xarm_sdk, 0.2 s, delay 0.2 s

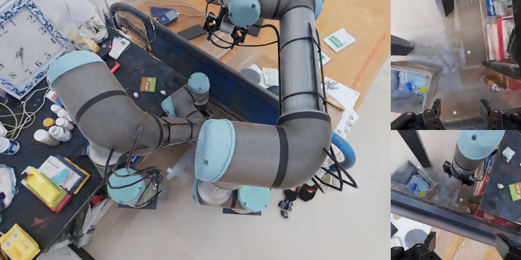R 536 -83 1000, -4 13 -99, 25 96 12, 88. L 384 -26 681, 5 -5 -100, 69 73 -1, 62. Camera -32 -13 1698, 30 1 -95, 5 -100 1
right.set_servo_cartesian([536.1, -82.8, 1000.0, 173.3, -4.1, 165.9])
right.set_gripper_position(850)
left.set_servo_cartesian([384.2, -26.1, 680.8, -179.6, 3.9, 136.5])
left.set_gripper_position(602)

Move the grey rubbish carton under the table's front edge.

right.set_servo_cartesian([536.2, -82.7, 1000.0, 173.3, -4.1, 165.8])
left.set_servo_cartesian([396.7, -80.7, 523.3, -179.6, 6.1, 130.7])
left.set_gripper_position(601)
